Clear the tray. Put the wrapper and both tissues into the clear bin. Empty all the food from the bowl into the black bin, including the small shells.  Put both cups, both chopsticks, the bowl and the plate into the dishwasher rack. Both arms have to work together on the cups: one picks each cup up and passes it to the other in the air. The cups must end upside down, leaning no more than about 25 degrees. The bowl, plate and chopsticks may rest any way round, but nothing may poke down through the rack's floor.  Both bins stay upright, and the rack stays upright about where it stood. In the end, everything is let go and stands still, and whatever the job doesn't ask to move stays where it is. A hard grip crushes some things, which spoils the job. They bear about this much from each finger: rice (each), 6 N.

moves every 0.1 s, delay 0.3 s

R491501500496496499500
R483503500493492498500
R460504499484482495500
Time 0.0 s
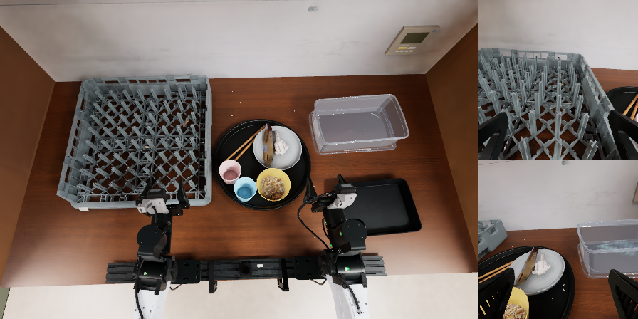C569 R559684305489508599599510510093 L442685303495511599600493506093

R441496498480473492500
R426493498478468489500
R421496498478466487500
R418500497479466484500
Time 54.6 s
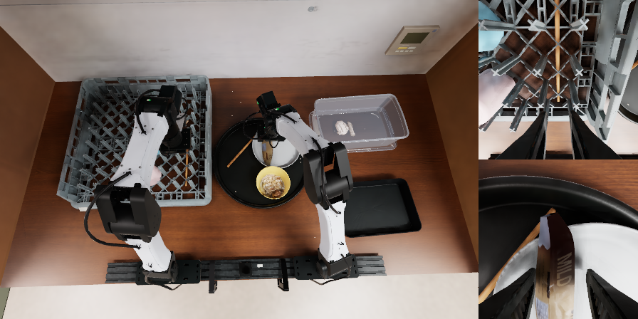C569 R525726358499597522600501500050 L449694330499600499600502504023

R497502498
R497502498
R497502498
R498502498499498500460
R498502498499499500460
R500502499499499500471
R501502500499499500472
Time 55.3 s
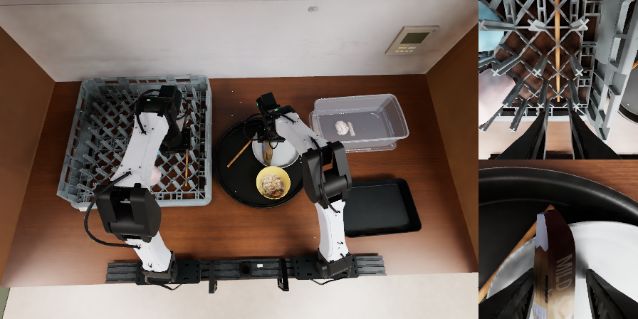C569 R525727358499598521600501500040 L449694330499600499600502504023

R500502500500499500472
R500502500500499500472
R501502499
R501502499
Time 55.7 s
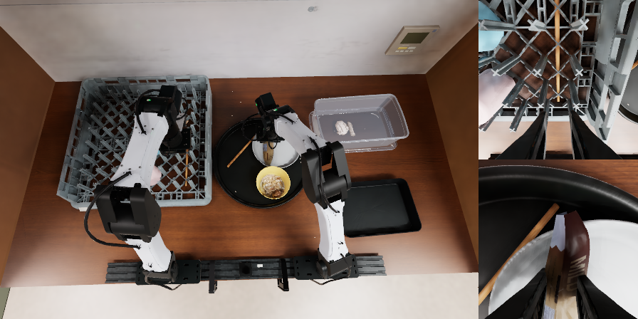C569 R524727358499598521600501501029 L449694330499600499600502504023

R501502499
R501502499
R501502499
R501502499
R501502499
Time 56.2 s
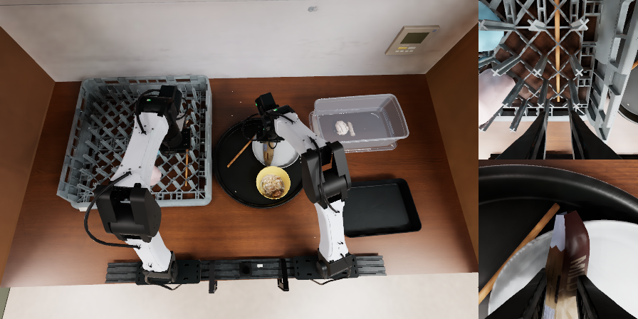C569 R524727358499598521600501502028 L449694330499600499600502504023

R500502499
R500502499
R501502499
R501502499
R501497501500501501490 L508498504503504500500
R501492504502501501490 L517495507506509499500
R503477511505502502490 L541490515513521499505
R505463517507503504490 L561485522519531499505
R517444524510509505490 L575492522521538499500
R528425531513516506490 L577502520520539500500
R542409535516524507490 L570526514515536501500
R551397535519530508490 L563546508510532501500
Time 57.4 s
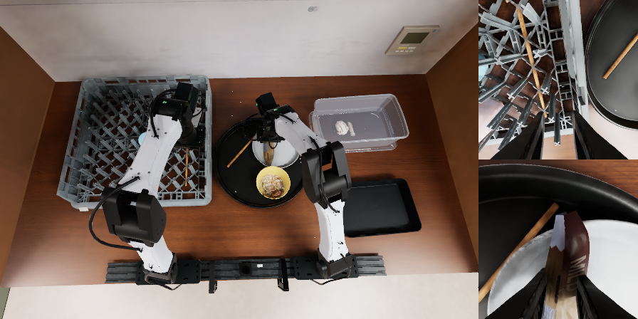C569 R525727358499598520600501501028 L464690336503599516598500483027

R561394533521534508490 L549567503504525501500
R568397529521536507490 L538584499499519500500
R575409522519539507490 L523582491494513500500
R579418519519540507490 L514569487492509500500
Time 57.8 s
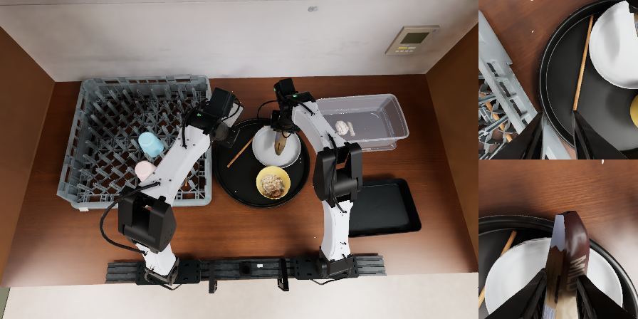C569 R539713364501597524598504480028 L490692345517590539586506450027

R584429515518542507490 L507543487493506500500
R587436513518543508490 L505528489494504500500
R588450511518545507490 L503522488495504501500
R588464510516545507490 L502522489495503501500
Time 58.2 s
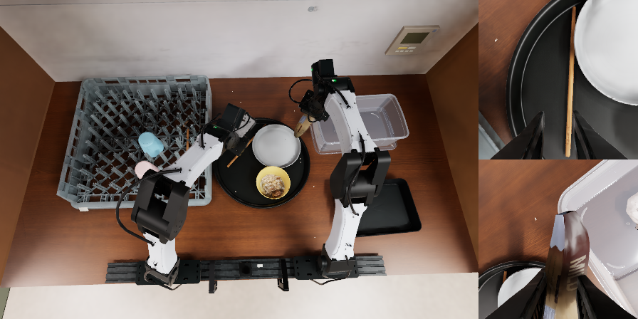C569 R564698370506595532583513445028 L498711347523590538580505440027

R583488509513544506490 L502522489495503501500
R579506511510543504490 L502522489495503501500
R565527509505537501490 L501519490495503501500
R553535509503532499490 L501512493497502501500
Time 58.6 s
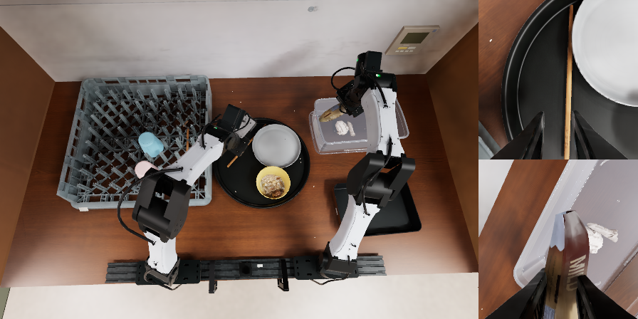C569 R593691372516592537550525417028 L498712347524590537580504440027

R535533506501523497490 L501504497
R522526505500516497490
R515513504500511497490
R512505505501508497490
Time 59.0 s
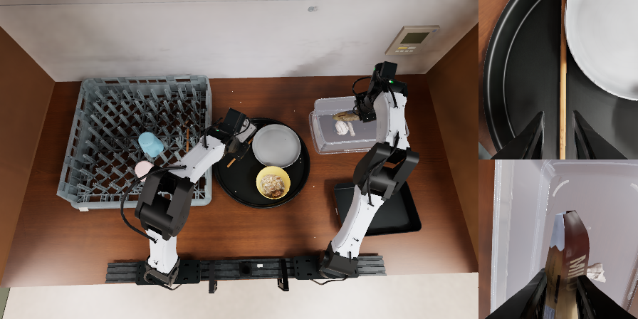C569 R612708373524593527519523404028 L498717344524591533578502438027

R512492506503506496490
R511490505503505497490
R509489504503504497490
R509488503503504497490
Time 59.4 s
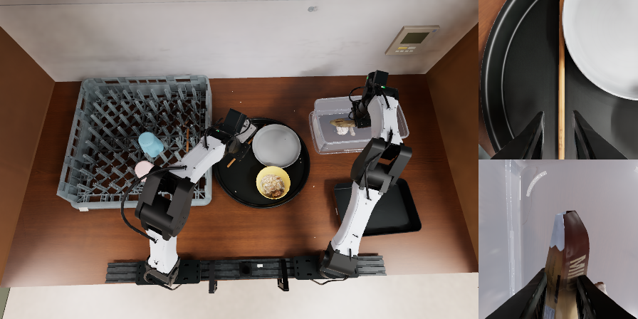C569 R614720373525595520511518402028 L499717344524591533578502437027

R508488503503504497518
R508488503503504497518
R508487503503504497515
R508486503504503497500
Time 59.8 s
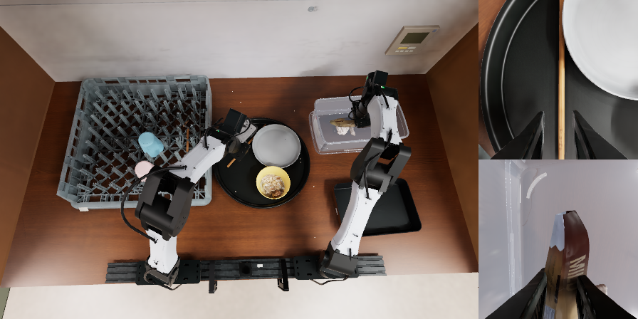C569 R614720373526595520511518402029 L499717344524591533578502437027

R507485504504502498500
R505487503503502498500
R503487504503501499500
R501490503
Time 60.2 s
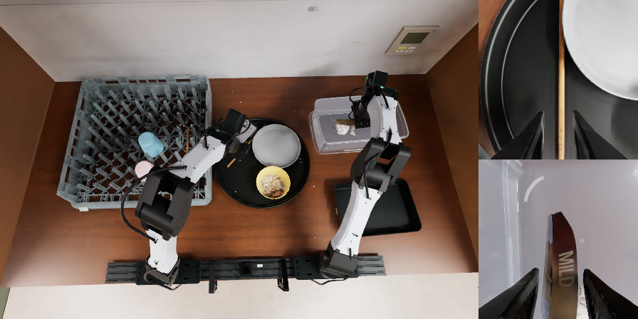C569 R615721373527594519509518402045 L499717344524591533578502437027

R499493501
R499495500
R499495500
R499495500
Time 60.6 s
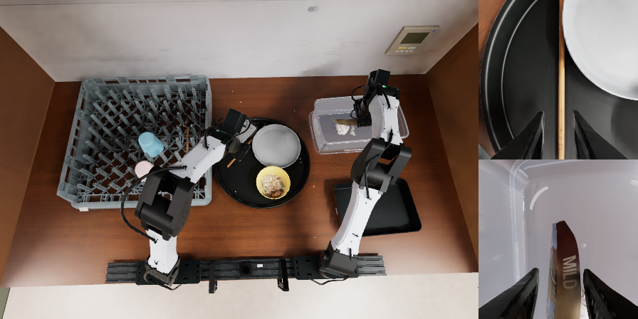C569 R617719374529593521507519402045 L499717344524591533578502437027

R499495500
R499495500
R499495500
R499495500
R499495501
R499496501
R499498501
R500498501
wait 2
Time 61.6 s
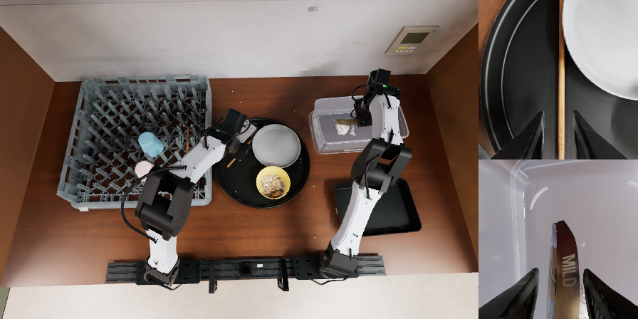C569 R617718373529593521507519402045 L499717344524591533578502437027

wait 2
R500492501502500500500 L500504499
R500485502503500499500 L500508498498500501500
R496466501506496498500 L499519495495500502500
R492452500509492497500 L498528494493500503500
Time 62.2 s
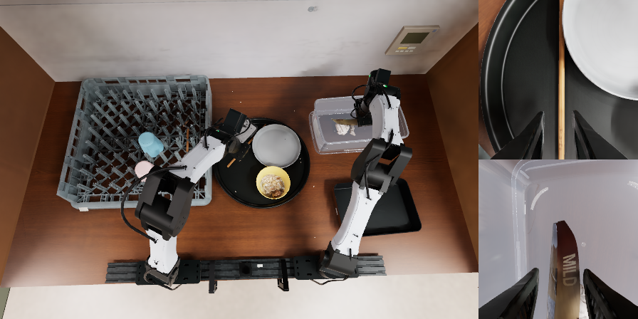C569 R617718373529593521508520402045 L499717344524591533578502437027

R475445490509480496500 L498531493493500504500
R460447481507469495500 L498528493493500503500
R442460469503460494500 L499518495495500502500
R429471465501454493500 L499511496497500502500
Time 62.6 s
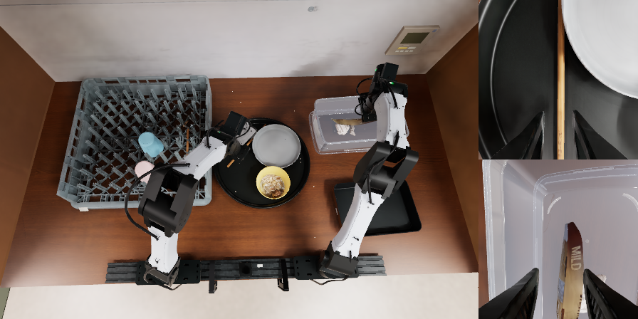C569 R616704374530590531511529405045 L498723342522593529578501437027

R421486459499451493500 L500505498
R421495456500450492500 L500504498
R421506453501450491500 L500503498
R421513451502450491500 L500503498
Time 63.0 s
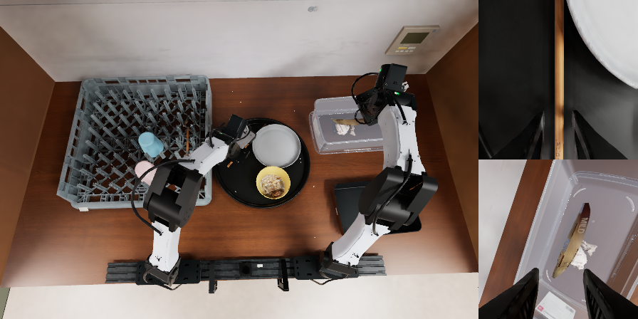C569 R600684363522584549545536418045 L498728341520595525578500437027

R422525450502451490500 L500504498
R423534450503451490500 L500504498
R427547450503452490500 L500504498499500501472
R430555450503452491500 L500504498499500501472
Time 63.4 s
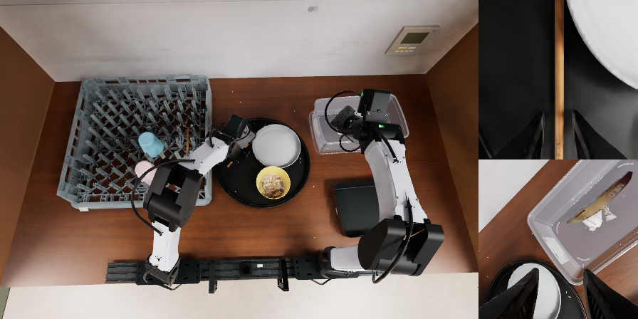C569 R578679350505580560577535447045 L498728341520595525578500437027

R438563451504455490500 L501504497498500500493
R443567452505456490500 L500504498498500500494
R458558460504465491500 L500504498498500500494
R470547468502473492500 L500504498498500500494
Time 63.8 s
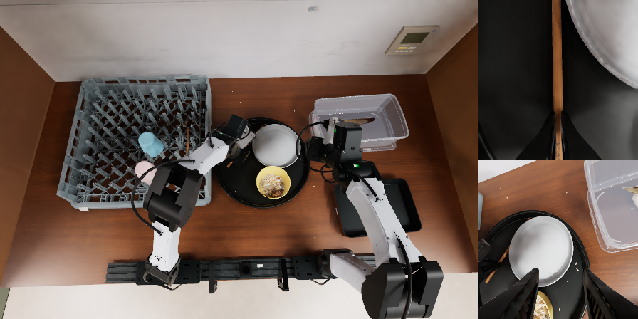C569 R553689333481574565596528497045 L498728341520595525578501437007

R482530481500483495500 L500504498
R489521487499489497500 L500504498
R493516491498493498500 L500504498
R494517490497495499500 L500504498
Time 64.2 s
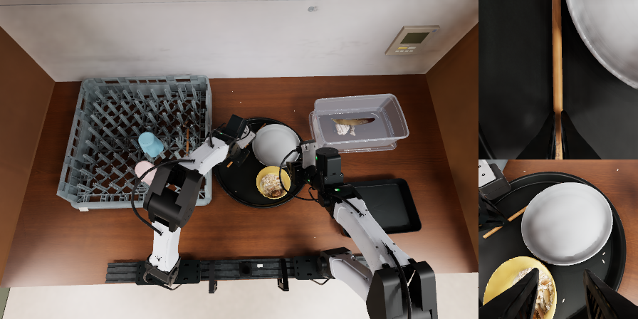C569 R541703323466571562594519530045 L498728341520595525578501437007

R494516491496496499500 L500504499
R494516491496496500500 L501503499
R495513493496497500500 L501503500
R497511495497498500500 L501503500
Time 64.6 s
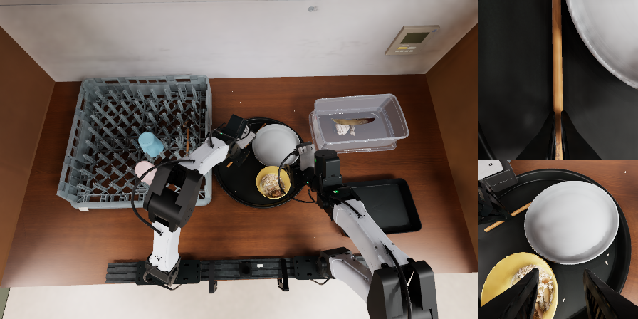C569 R540704322465571561593516534045 L498728341520595525578501437007

R498508497 L501503500
R500505499 L501503500
R500502500 L501503500
L501503500
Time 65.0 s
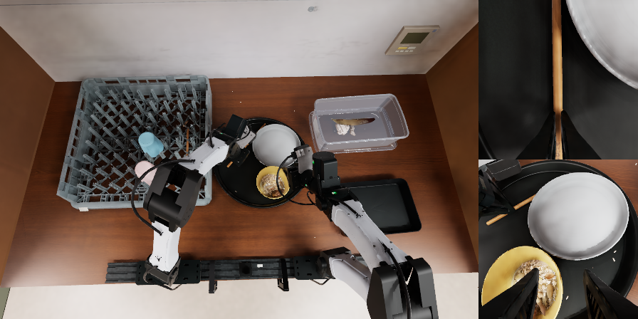C569 R539707320463572559591517536045 L498728341520595525578501437007

L501503500
L501503500
R500504500499500499500 L498501499
R499508500498500499500 L495499498
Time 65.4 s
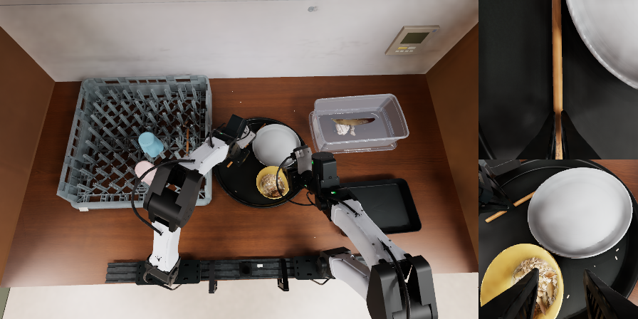C569 R538707320463573558591518537045 L498728341520595525578501437007

R499518498495500499500 L489490495
R499526496492500498500 L484481493499499500494
R501530493489501497500 L483466492500494498494
R501529492489501497500 L483452495502488496494
R502519495493501498500 L485437500504479493494
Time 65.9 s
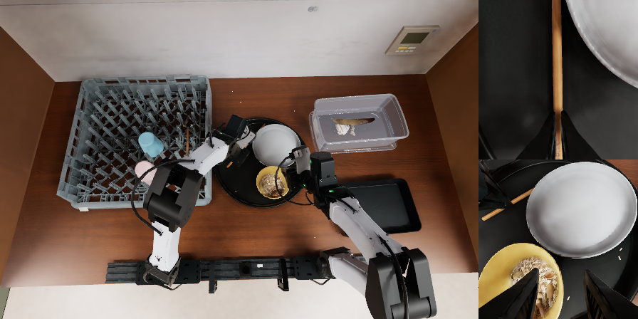C569 R538711320463575555591518537045 L497728340519595524578500437007

R502511497496501499500 L488426504506471490494
R502504499 L480418506507464489494
R502502500 L473412508508459488494
R502501500 L455418509510459491494
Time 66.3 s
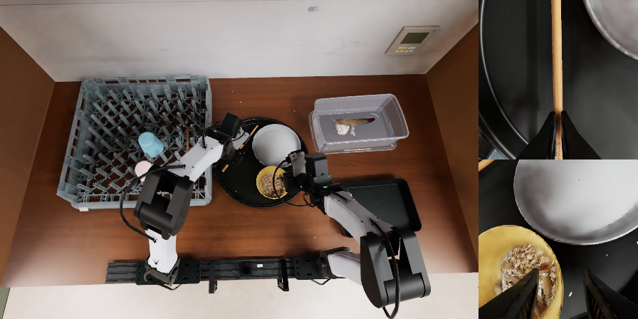C569 R538720317464581546591520535045 L492720335517597519584496446007

R502501500 L440426509511461494494
R502501500 L426450504508469501494
R502501500 L419470500506478506494
R502501500499502499462 L426490496504488509494
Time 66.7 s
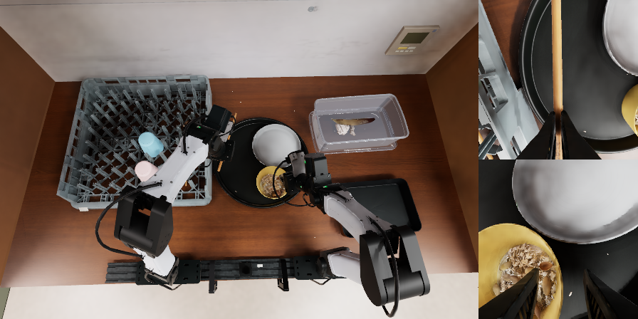C569 R538720317464581546591520535045 L482702333515596523598489480007

R502501500500502499462 L435503491501496511494
R502501500500501499477 L457502492501501509494
R501501499500501500495 L473495497503503507494
L485490500505503505494
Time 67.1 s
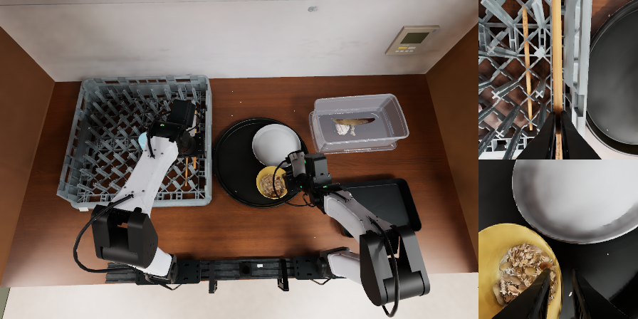C569 R538720317464581546591520535014 L459697333505597525600494505007

L489488501505502504494
L491487502506500503494
L491487503506500503494
L491486503506500502494
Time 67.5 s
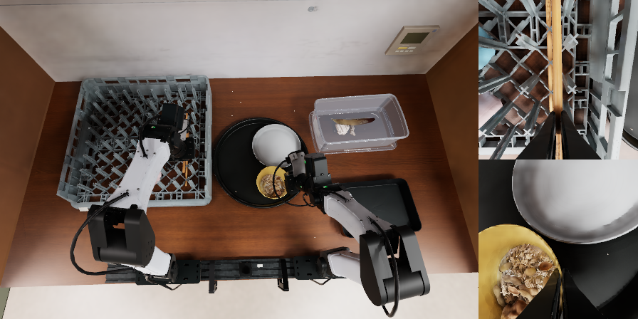C569 R538720317464581546591521535004 L452700331501597522600499504007

L492486502506500502494
L493487502505500502494
L496491502504500502494
L498496501
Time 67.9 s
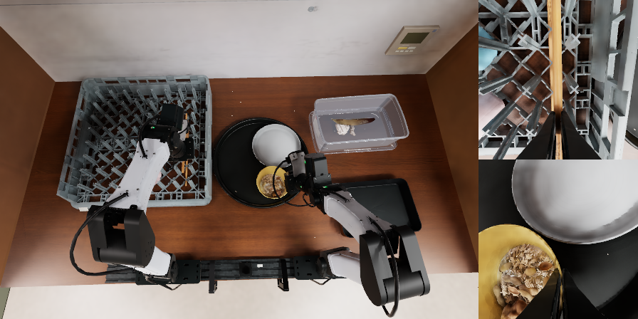C569 R538720317464581546592521535004 L451700331500597523600499503007

hold
hold
hold
hold
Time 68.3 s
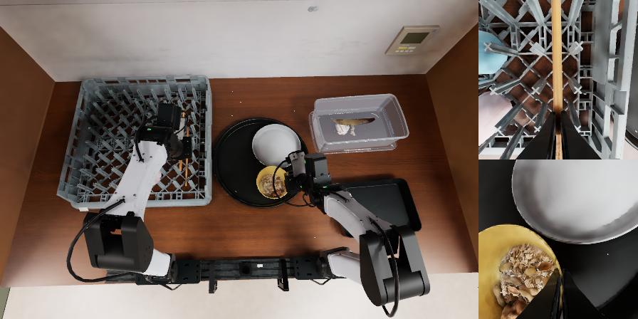C569 R538720317464581546592521535004 L450697332498596527600501503007

R501496499501500500496 L500504500499500499494
R501492498503500500496 L500507500
R501479497506500501496 L500516499496500499494
R501467498509500502496 L500525498494500499494
R510455500507503502496 L501533498491500499494
R520451501502505502496 L501540496487500499494
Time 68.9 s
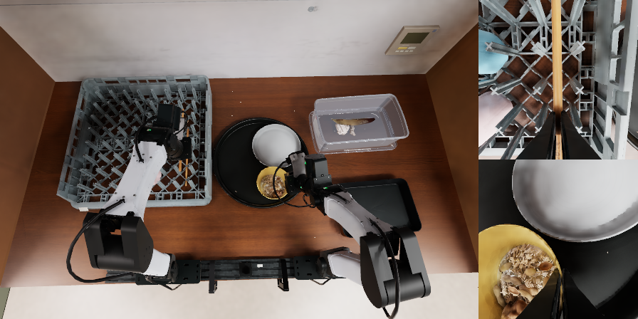C569 R538720316465581547592520534004 L449698332498596527600501503007

R538449504500510501496 L502538496487500498494
R549441513503512501496 L502532497489500498494
R558445510506515501496 L503522498492500498494
R562451507508515501496 L503516499494500498494
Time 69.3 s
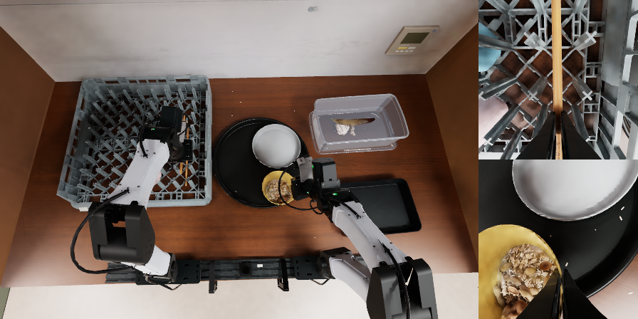C569 R544713310469584545594520528004 L449705331497598521600502504007

R565459501509517500496 L503511500496500498494
R567463499509518500496 L503509500497500498494
R568467496509520499496 L503508500497500498517
R569470494508521498496 L503508500497500498517
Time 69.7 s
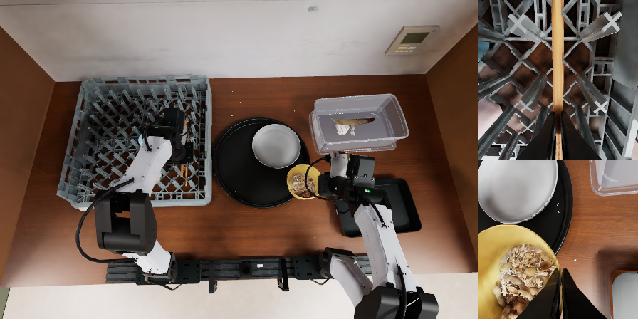C569 R566703309481586548598521503004 L448710330497599515600503504007

R570474491507521498496 L503506500497500498512
R571477489507522498496 L503505500497500498500
R571483486506521499496 L503495500497500498500
R571486485505521498496 L503485501498500498500
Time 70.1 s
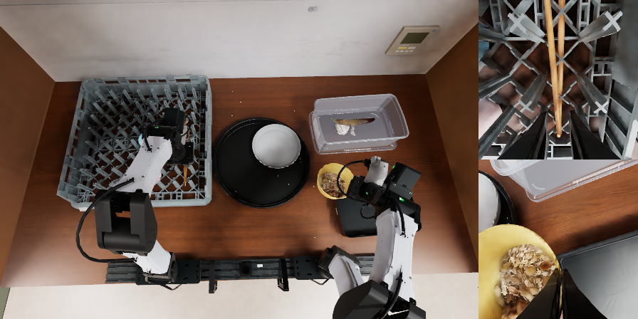C569 R590698304497585553594520474004 L448711330497599515600503504022

R573487487507517496496 L504470506
R575489486507515493496 L504459510502500497500
R572491487507505485496 L514451515505500495510
R569492489505496478496 L523448518507500494510
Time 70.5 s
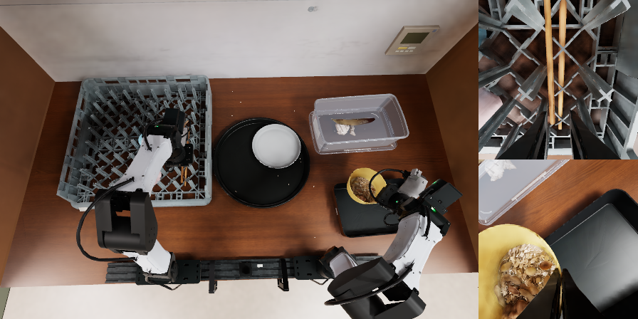C569 R613699296513585552582520447004 L448709328496599510600504504022

R552489495501484470496 L546455524509501489505
R536489500496477465496 L567464529509502486500
R516488505492472464496 L583483529506503482500
R503492505488472465496 L588500528502503481500
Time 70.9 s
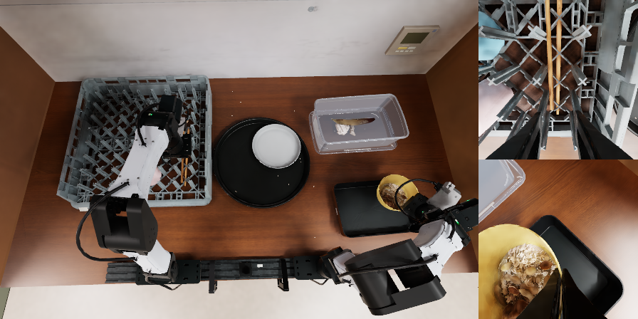C569 R637700289531579552578510438004 L450696331498599512600502503031

R497488506486473464496 L587517526498502481500
R495481508485474462496 L587524526496502481500
R492480512484474461496 L583533523493501481500
R491482512484475460496 L580540522492500481500
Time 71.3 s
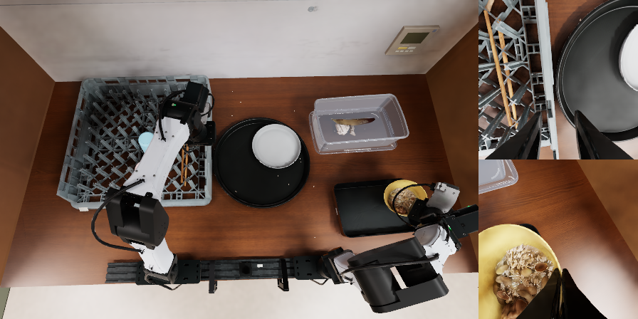C569 R643701289544571555588477458004 L474691340513597519599487497031

R488484512483476461496 L570543517490499483500
R486485512482477461496 L562542513489498484500
R486483512483479460496 L545528508492498487500
R486482512484481460496 L532515505495498490500
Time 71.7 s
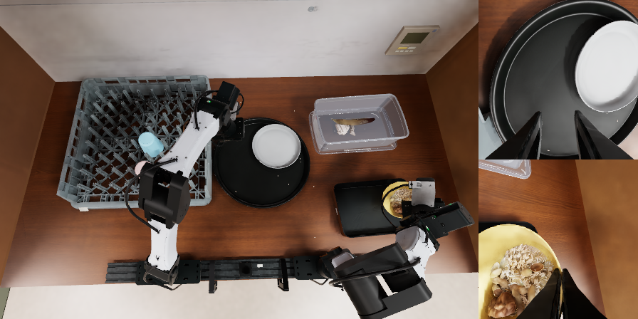C569 R640699293554560558580441487004 L498703348528595514596472495031

R487483509484484462496 L522502503497499493500
R488483507485487464496 L518497503499500494500
R489482505487491465496 L515498502499500496500
R490481504488493467496 L513500500499500497500
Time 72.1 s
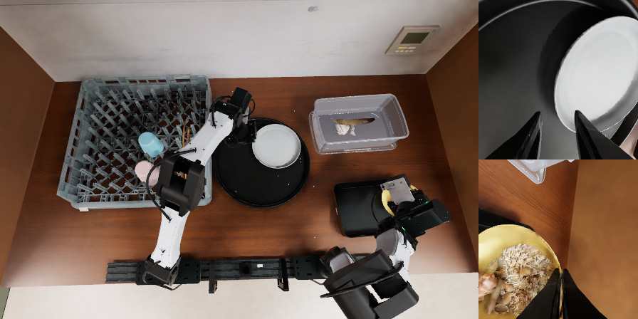C569 R634697297561548563552416513004 L508714350536593507593463500031

R490480502489495467496 L513500500499501497500
R490478501491497467496 L513500500499501497500
R489475499493499468496 L511501500499501497500
R489474497494501469496 L506501500
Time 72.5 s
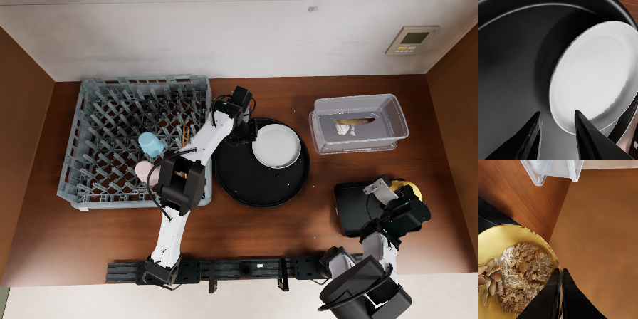C569 R628695299567535566520406529004 L510713350538592508592462501031

R493476496495503475496 L502500500
R497480497496504481496
R500485497497503487496
R502488498499502492496
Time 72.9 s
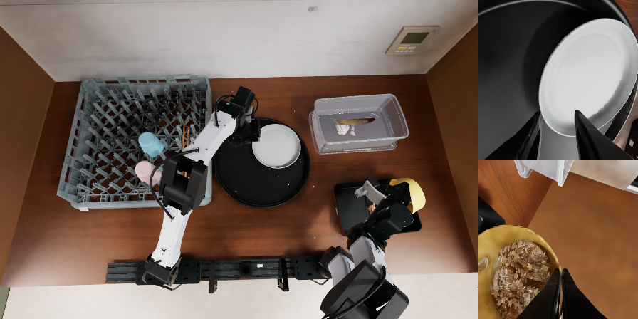C569 R624690300572517568490406534004 L512714350540591506592460501031

R502491499499502495496
R502490500500501495496
R502490501501501496496
R502490501501500496496
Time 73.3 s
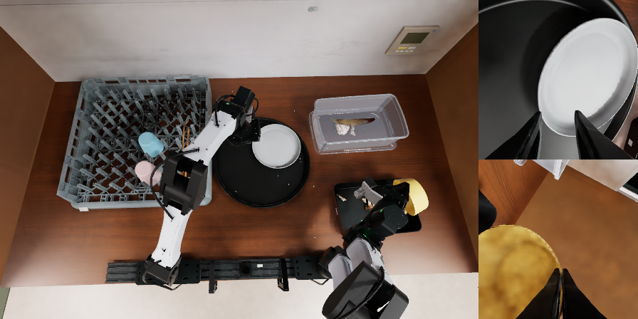C569 R623688299575512566481409537004 L513714350541591506591459501031

R501493501
R501493501
R501494501
R501494501
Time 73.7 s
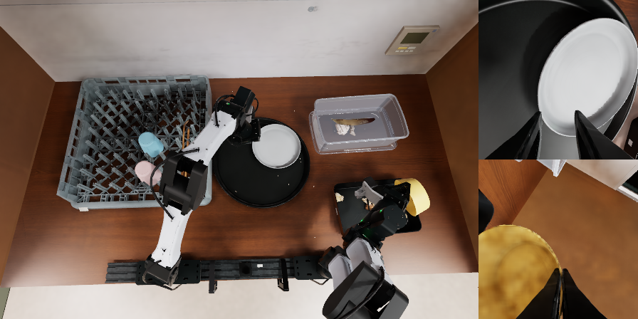C569 R623687299575510565479410538004 L513714350541591506591459501031

R501495501
R501496501
R501496501
R501496501
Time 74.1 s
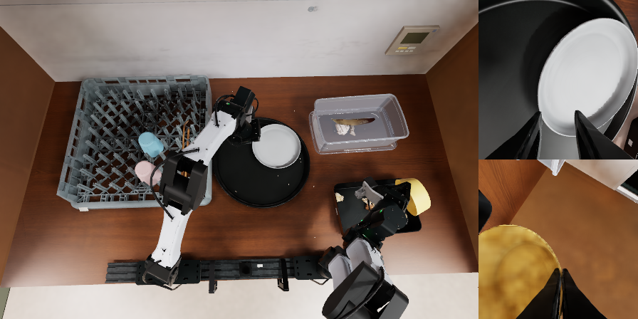C569 R623687299575509565478410538004 L513714350541591506591459501031

R501496501
R501496502
R500497502
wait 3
L500504501
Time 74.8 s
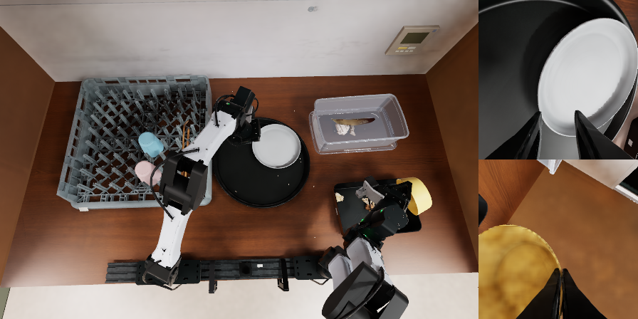C569 R623686299575508565478410537004 L513714350541591506591459501031

L500507501499500501500
L498518499496500502500
L497528497494500503500
L496534494492500504500
L496533492492500504500
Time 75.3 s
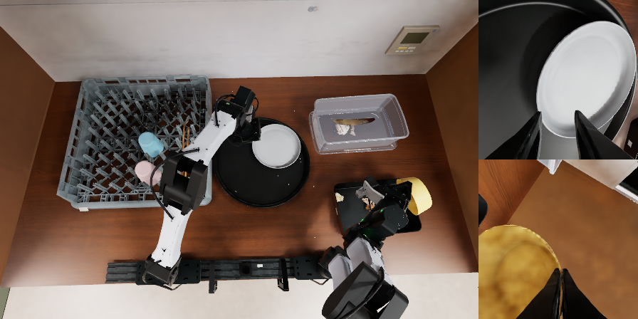C569 R623686299575508565478410537004 L513714351541591507591459500031

L497522494494500503500
L497513496496500502500
L498507497
L498506497
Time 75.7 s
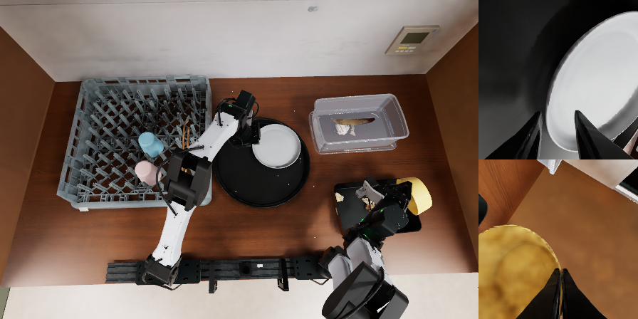C569 R623686299575508565478410537004 L513722350539592502592461503031

L498507496
L498507496
L499507497
L499505498
